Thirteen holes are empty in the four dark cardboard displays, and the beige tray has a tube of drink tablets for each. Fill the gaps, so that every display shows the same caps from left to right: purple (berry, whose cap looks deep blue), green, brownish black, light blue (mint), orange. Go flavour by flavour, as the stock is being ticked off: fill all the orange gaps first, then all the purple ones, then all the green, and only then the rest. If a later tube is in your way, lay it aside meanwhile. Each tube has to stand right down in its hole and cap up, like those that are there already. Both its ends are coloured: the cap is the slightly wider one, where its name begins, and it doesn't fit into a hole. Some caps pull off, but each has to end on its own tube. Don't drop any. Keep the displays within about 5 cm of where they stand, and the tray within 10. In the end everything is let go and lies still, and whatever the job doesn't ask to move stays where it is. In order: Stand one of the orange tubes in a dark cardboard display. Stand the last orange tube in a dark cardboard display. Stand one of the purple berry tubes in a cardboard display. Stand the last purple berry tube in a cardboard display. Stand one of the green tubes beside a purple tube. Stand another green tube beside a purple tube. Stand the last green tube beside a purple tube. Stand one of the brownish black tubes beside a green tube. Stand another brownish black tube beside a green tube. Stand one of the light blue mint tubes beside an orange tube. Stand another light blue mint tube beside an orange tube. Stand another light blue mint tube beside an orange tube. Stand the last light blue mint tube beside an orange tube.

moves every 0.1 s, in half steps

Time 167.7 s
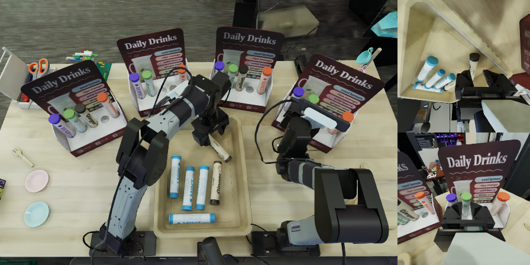C565 R593680357551517585585508448027 L511702338513599493575495566045

R501508505 L491548483486500504500
R502510504496502500490 L490544485486500504500
R502506504 L494528487492502502500
L499510495
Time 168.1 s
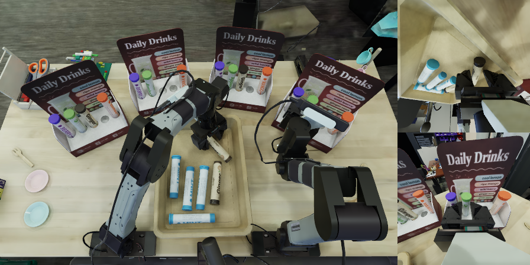C565 R593682357551518584585507447027 L510708336511598487575500566045

hold
L502496501
L502496501
L502496501
L502496501
